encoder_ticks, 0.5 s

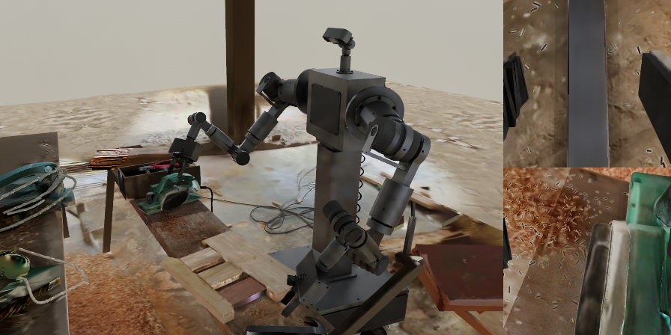R joints 128 -72 -74 -93 21 102 -26, 611 -353 191, 53 34 -78, 50 -87 -4, 69. L joints 68 73 -120 -110 -18 108 30, 477 641 111, 53 -21 -82, -37 -93 0, 47. Camera 939 1617 935, -32 -88 -34, -94 34 0
3508,1231,1201,985,2287,3208,1753,69,2818,2878,683,791,1843,3274,2390,47

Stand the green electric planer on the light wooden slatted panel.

3456,1280,1260,941,2265,3181,1786,67,2818,2878,683,791,1843,3274,2390,46
